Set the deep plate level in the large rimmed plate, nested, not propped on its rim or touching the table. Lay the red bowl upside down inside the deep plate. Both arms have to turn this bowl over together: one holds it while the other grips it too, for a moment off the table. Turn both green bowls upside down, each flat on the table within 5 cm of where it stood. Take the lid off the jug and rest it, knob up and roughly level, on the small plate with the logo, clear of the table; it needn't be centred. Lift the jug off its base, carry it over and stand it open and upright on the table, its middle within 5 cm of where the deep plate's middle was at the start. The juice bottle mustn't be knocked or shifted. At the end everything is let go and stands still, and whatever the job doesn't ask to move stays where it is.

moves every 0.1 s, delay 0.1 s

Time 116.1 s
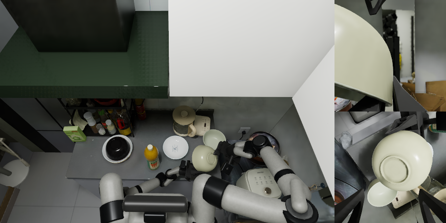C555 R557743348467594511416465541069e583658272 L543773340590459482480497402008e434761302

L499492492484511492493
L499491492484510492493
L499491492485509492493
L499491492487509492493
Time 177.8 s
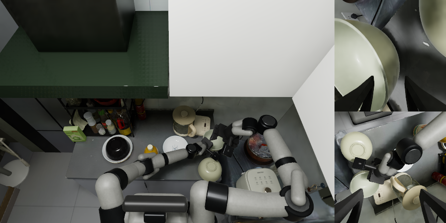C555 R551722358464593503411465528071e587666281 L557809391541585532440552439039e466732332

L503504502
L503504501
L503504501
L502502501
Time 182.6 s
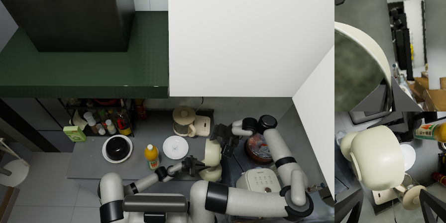C555 R551722358464593503411465528071e587666281 L547753341595470489491508401004e425760301

L494491506486509488496e511506496
L495490506486509489496
L495490506486509489496
L495492506485509489496
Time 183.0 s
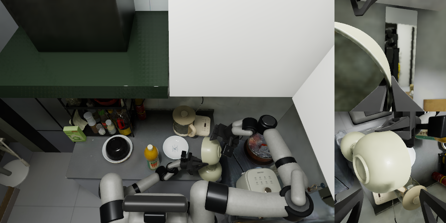C555 R551722358464593503411465528071e587666281 L544750344587453485478491403004e429761300

L494493506485509489496
L494492506485510489496
L494491507486510489496
L494491507486509489496
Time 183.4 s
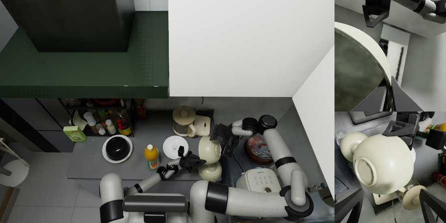C555 R551722358464593503411465528071e587666281 L541748346577438485464476410004e432762299

L494491506485509489496
L494492505485510489496
L494492506486510489496
L493492507486509489496
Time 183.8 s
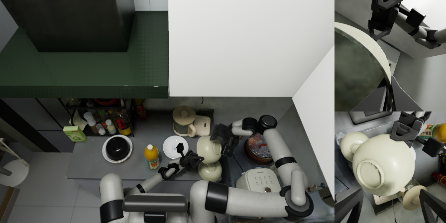C555 R551722358464593503411465528071e587666281 L538745350565424491447463424004e435763299

L493491507486509488496
L493492507485509488496
L493492507485509489496
L493491507486510489496
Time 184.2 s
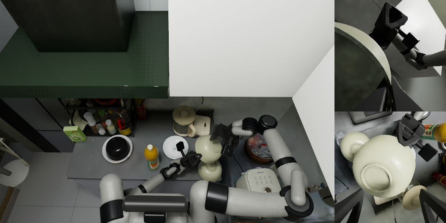C555 R551722358464593503411465528071e587666281 L535743352554416500434458438004e437764299

L493492507486510488496
L493493507487508489496
L494493505489507491496
L496496503494504494496
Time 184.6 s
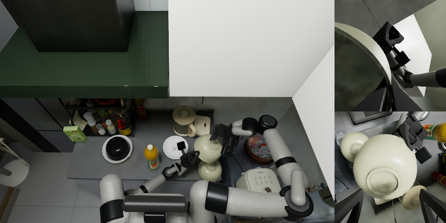C555 R551722358464593503411465528071e587666281 L533740355543410510422458454004e439764298

L499497501498502497496
L499498500
L499498500
L499498500
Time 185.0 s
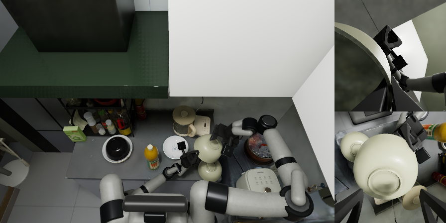C555 R551722358464593503411465528071e587666281 L532740355542410510421458455004e439765298

L499498500
L500498500
L500498500
hold
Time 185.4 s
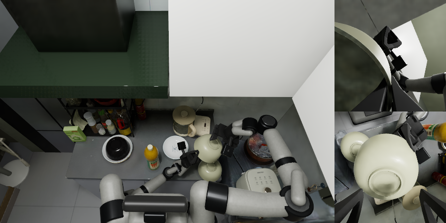C555 R551722358464593503411465528071e587666281 L532740355541410511421458456004e439765298

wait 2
R500509504499500499500
R500517507498499499500
R500515507
R498513506
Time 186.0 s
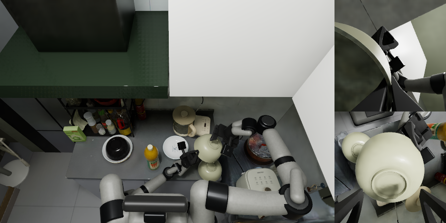C555 R552727359464593500411466529071e587668283 L532740355541409511420459456004e439765298

R499510506
R498508507500500501500
R497508506
R497505505500499500500
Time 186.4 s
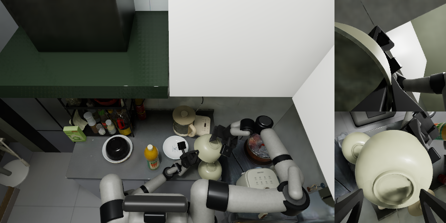C555 R552731360465594499410467529071e588670285 L532740355541409511420459456004e439765298

R496504504
R496505503
R497507503
R495505502
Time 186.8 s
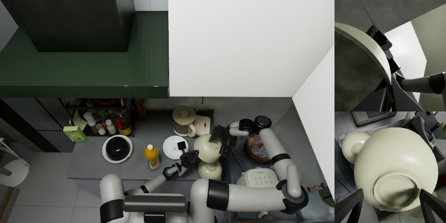C555 R552734361465594499410467530071e588671286 L532740355541409511420459456004e439765298

R495502502
R495500501
R495500501
R495500501
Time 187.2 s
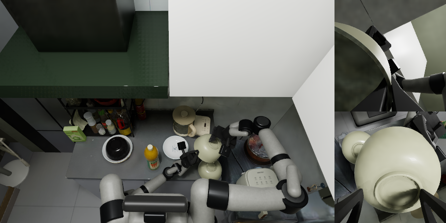C555 R552734361466594499410467530071e588671287 L532740355541410511420458456004e439765298

R495500501
R495500501
R495500501
R496500501
R497500500
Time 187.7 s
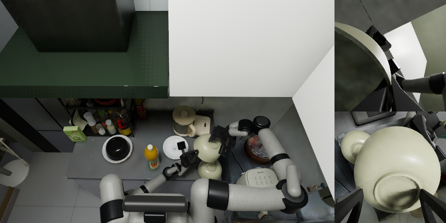C555 R552734362465594500410467529071e588672287 L532740356541409511421459456004e439765298

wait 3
R499496500
R499493501
R499495501
R502499501
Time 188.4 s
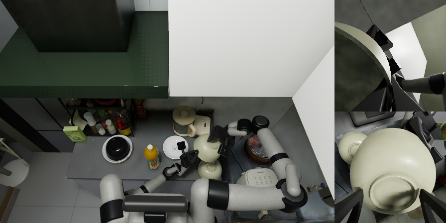C555 R550734362464593499410466528071e588672288 L532740356541409511421459456004e439765298

R503500501
R502500501
R502500501
R503499501
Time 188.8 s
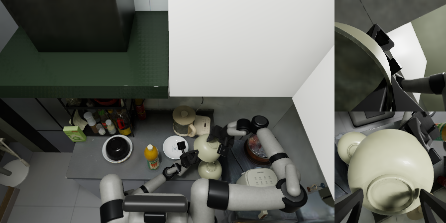C555 R549734362464593499410466528071e588672288 L532740356541409511421459456004e439765298

R504499502
R504499502
R504499501
R504499501
R504499501
R502499501
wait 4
R502500501499500500495
R503501502499500499495
R500502502
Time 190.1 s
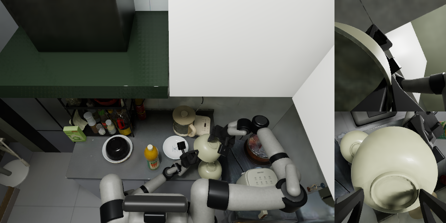C555 R551734363466594499410468529067e588672288 L532740356541410511421458456004e439765298

R498503500
R498502500
R497501499
R498501499500499501495
R498500499500499501495
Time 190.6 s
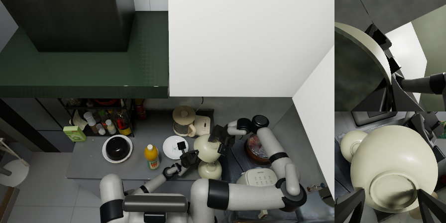C555 R551734363466594499410468529064e588672288 L532740356541410511421458456004e439765298

R498500500500500501495
R499501500500500500495
R499501499500499500495
R500501499500500500495
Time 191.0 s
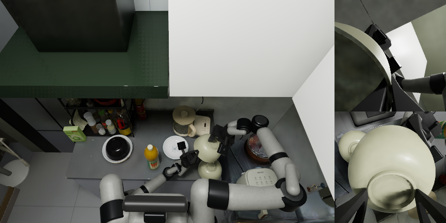C555 R550734363465594499410467529059e588672288 L532740356541410511421458456004e439765298

R500501500500500500495
R500501500500500500495
R500501500500500500508
hold
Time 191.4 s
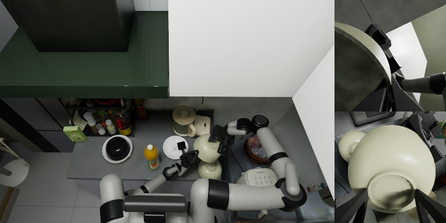C555 R550734363465594499410467529059e588673288 L532740356541410512421458456004e439765298

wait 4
R500499500
R500498500
R500498500
R500497500
R501496500
R501496500
R501497500
R501498500
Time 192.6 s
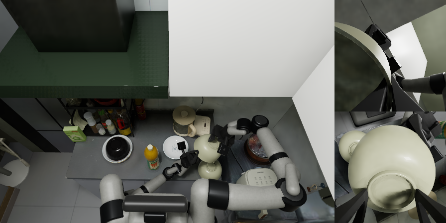C555 R550734363465594499410467529059e588673288 L532740355541410511421458456004e439765298

R500498500
R501498500
R501498500
hold
hold
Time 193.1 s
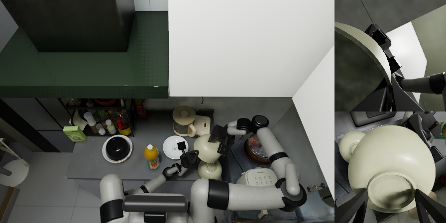C555 R551734363465594498410467529059e588673288 L532740355541410511420458456004e439765298

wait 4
R500500500
R499500501 L500500500500500500514
R498500501
L500500500500500500505
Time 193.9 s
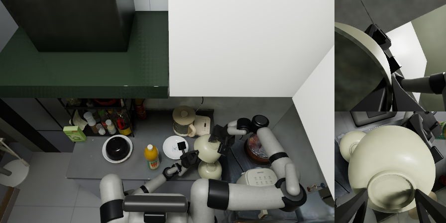C555 R551734363466594498410468529059e588672288 L532740355541410511420458456015e439765298

hold
hold
hold
hold
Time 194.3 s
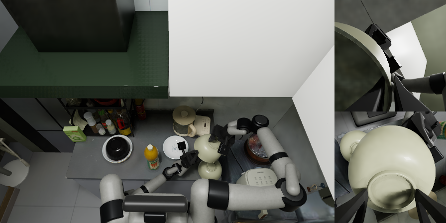C555 R551734363466594498410467529059e588672288 L532740355541410511420458456012e439765298

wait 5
L500500500500500500520
L500500500500500500520
L500500500500500500510
hold
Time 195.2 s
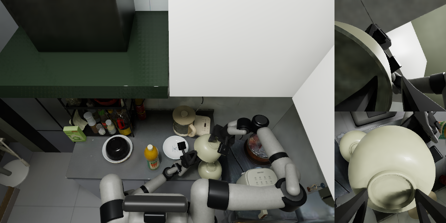C555 R551734363466594498410467529059e588672288 L532740355541410511420458456030e439765298

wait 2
L496509499
L493519499
L486526494
L480529489
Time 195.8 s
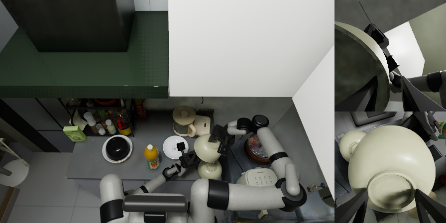C555 R551734363466594499410467529059e588672288 L528745354539409510420460456030e437765297

L484522489
R501503502500501499500 L486512482502499504500
R502506503 L484504472504498506500
R502507504 L482502467505498507500
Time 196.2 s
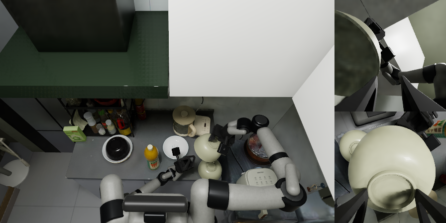C555 R551735364466594499410468530059e588673289 L521749346544410507423458453030e429764292

R502511506499500499500 L487507464507498510510
R504514509499501498500 L489509463509497512510
R504513507 L492508472507497510505e477494482
R506517509500501497500 L492508471507498511500e477492482
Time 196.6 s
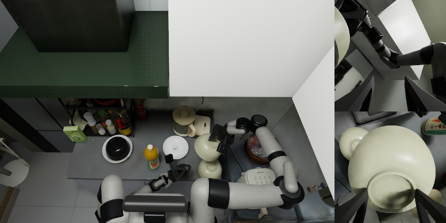C555 R552739367468595499410470531059e589676292 L517752333556417499430454445039e418761285

R508521513500502496500 L490508467510496513500
R505516509 L491507478507497510500
R504519509499501498500 L488507482507497510500
R508523515500501496500 L482506480511496512500
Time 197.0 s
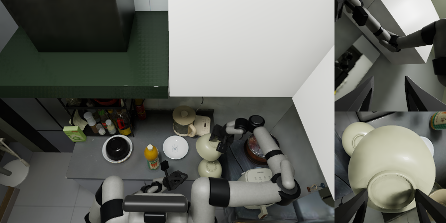C555 R555746370471596499409473533059e589680295 L513754325566425493439452437039e408756281

R509527518500502496500 L475505481513496514500
R507530515498502497500 L472508485512495515500
R508529516498502496500 L468505491513495515500
R508528517499502495500 L467504493513496515500
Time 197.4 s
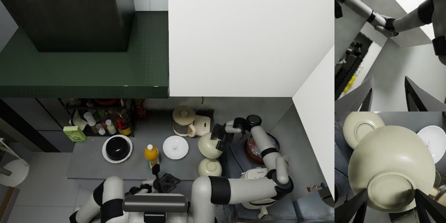C555 R560758378477597500409479537059e588689302 L501755318581443484454455424039e394743280

R507528516500502495500 L465504496514496514500
R507528515499502495500 L463502499514495514500
R504518509499501497500 L477502500508497509500
R503517510499502497500 L478501500508498509500
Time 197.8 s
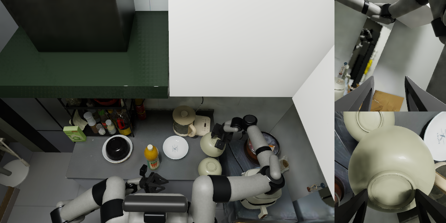C555 R563767383483598499410484540059e586696307 L489756318589459481464462415039e384727283

R507520514500503496500 L471499502511497510500
R505517511500502496500 L474501503509497509500
R503519508498501496500 L475501504508497509500
R505521512498502495500e492521512 L470498505510496509500
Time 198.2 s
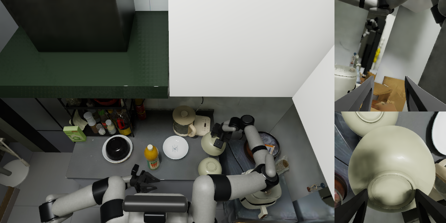C555 R566773389489599500410490543059e584701311 L478756319594473480472470409039e380713286

R504518511499502495500e493519509 L472500506509497509500
R501520508499502496500 L472500507509497509500
R505524509499503494500 L468499509511496510500
R505520509499503495500 L471499508509497509500
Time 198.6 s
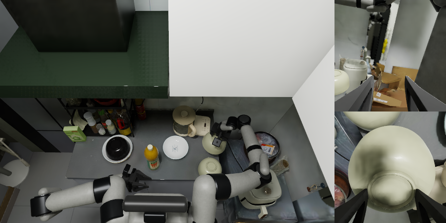C555 R568780393495600500412495546059e581707315 L468754321597485480477481405039e378702288

R502520508499502496500 L470501507508497510500
R502523508499502496500 L466501508510496511500
R501520506499501497500 L470501507509496510500
R499522502 L471501506509496509500e504478497
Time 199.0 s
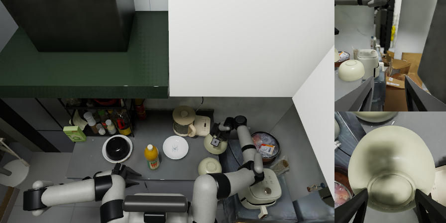C555 R570788396500600499413501549059e578713318 L456754325599500484484492402039e379689290

R498525501 L467501506510496510500e504479496
R498522499499500500500 L471500509510497509500
R496519498 L472497509510497509500
R497515500 L470500506510497509500
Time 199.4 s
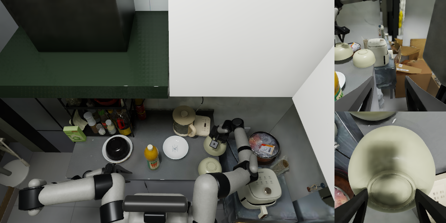C555 R570797396501600499413501550059e575718320 L444754327599514490490504401039e381681289

R498512500 L470500507509497509500
R498507499 L483500504505499505500
R498503499 L486500503504499504500
L485500503505498505500
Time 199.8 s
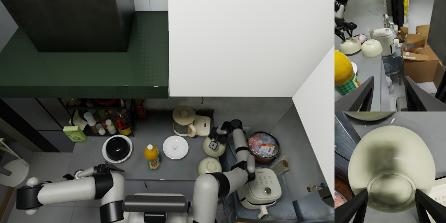C555 R569799397500600499413501550059e573719321 L437754329598520493491511401039e382677289

L484500503505498505500
L487499502504499504500
L490500501502499503500
L491500501502499503500
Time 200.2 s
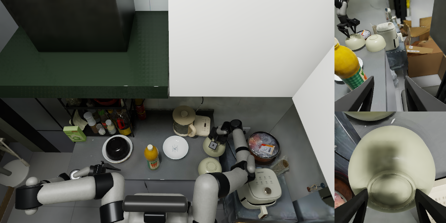C555 R569799397500600499413501550059e573719321 L432753330596526497492516402039e382676289

L492500501502499502500
L492500501502499502500
L492500501502499502500
L492500501502499502500
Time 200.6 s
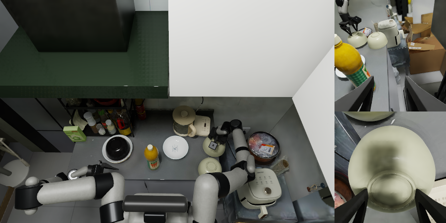C555 R569799396500600499413501550059e573719321 L430753331596528498493518402039e383675289

L495500500
L497500500
L498500499
hold
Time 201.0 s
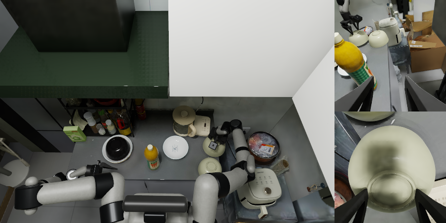C555 R569799396500600499413501550059e573719321 L429753331596529499493519402039e383675289

hold
L498501499
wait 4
R499501499
R498502498
R499505498
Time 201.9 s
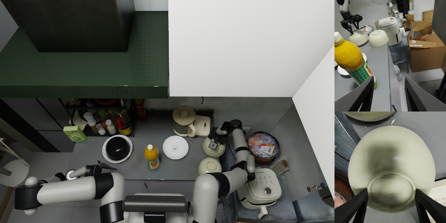C555 R569800396500600499413501549059e573720321 L429753331596529499493519402039e383675289

R500506500
R500508500
R498508500
R498507500
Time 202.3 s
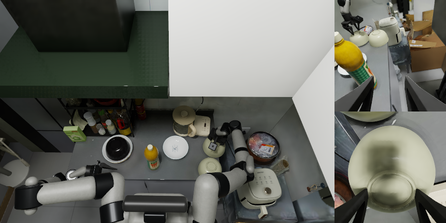C555 R569802396501600499413501549059e572721321 L429753331596529499493519402039e383675289

R499507500
R499507500
R500500500
R500500500
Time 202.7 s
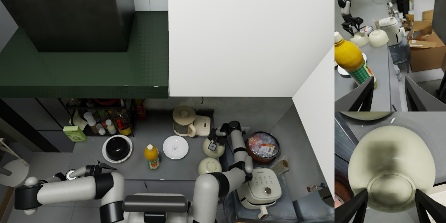C555 R569804397501600500413501550059e572722322 L429753331596529499493519402039e383675289

hold
hold
hold
hold
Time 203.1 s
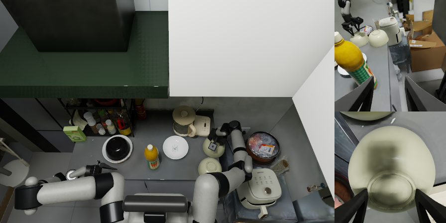C555 R569804397501600499413501550059e571722322 L429753331596529499493519402039e383675289

R499501500500500500514
R499501500501500500513
R500500500501500500508
hold
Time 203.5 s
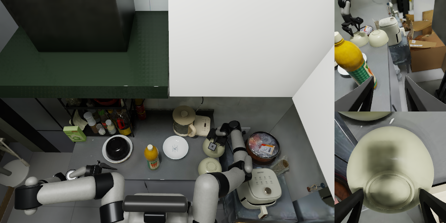C555 R568804397500600500413500549071e571722322 L429753331596529499493519402039e383675289

hold
hold
R501489500
R500478500
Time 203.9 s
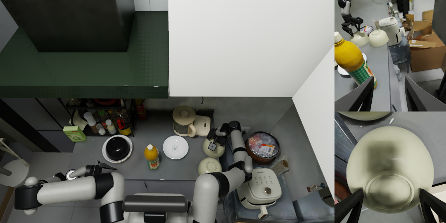C555 R568803397500600499413500549071e572720321 L429753331596529499493519402039e383675289

R497463502500499500500
R496451506501498501500
R485446512503496505495
R478448514504495507495
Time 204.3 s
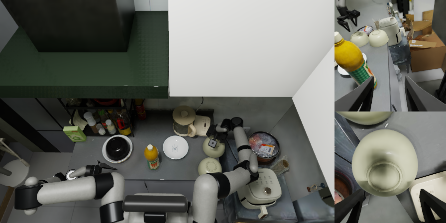C555 R565787398495600501412496548070e575714320 L429753331596529499493519402039e383675289

R468455515504494506495
R464459517505494505500
R467468518506495501500
R467477519506496498500
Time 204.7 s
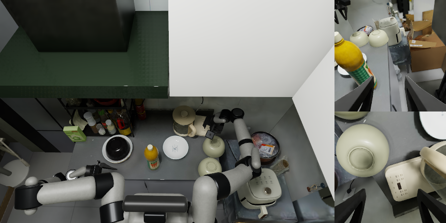C555 R552769406489599508410487541065e575708323 L429753331596529499493519402039e383675289

R468482517505497497500
R480489510503498498500
R480491512505499497500
R476490517507500494500
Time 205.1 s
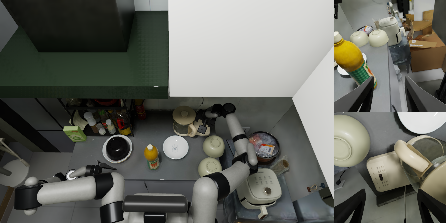C555 R543765412493599514409488539065e572707326 L429753331596529499493519402039e383675289

R468487519507499493500
R476491512504498496500
R477490514505499496500
R476491518507500493500
